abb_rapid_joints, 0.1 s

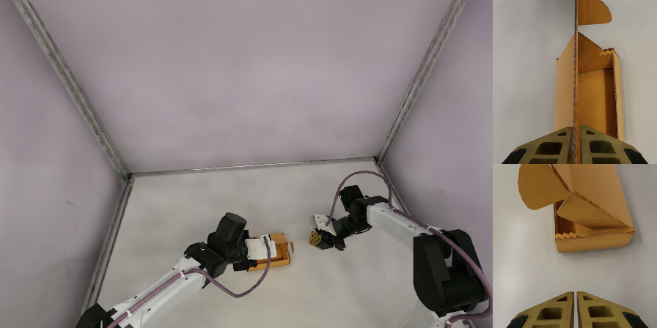R joints 6 105 69 -50 -47 -83, 323 -152 99, -2 73 -68, 100 0 -2, 0. L joints -37 86 57 -18 13 50, 296 30 147, 38 -58 -72, -91 -9 -41, 1. Camera -41 63 884, 68 -2 -73, -7 -100 -3
T_ROB_R: MoveAbsJ [5.5,104.8,69.2,-49.7,-47.3,-83.0], vmax, fine, tool0;
T_ROB_R: g_MoveTo 0.0;
T_ROB_L: MoveAbsJ [-37.4,85.9,56.5,-18.2,13.1,50.4], vmax, fine, tool0;
T_ROB_L: g_MoveTo 1.0;

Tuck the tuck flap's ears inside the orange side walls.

T_ROB_R: MoveAbsJ [6.3,104.2,67.2,-47.0,-47.0,-81.8], vmax, fine, tool0;
T_ROB_L: MoveAbsJ [-38.9,84.7,52.6,-14.3,11.3,49.9], vmax, fine, tool0;
T_ROB_L: g_MoveTo 0.0;
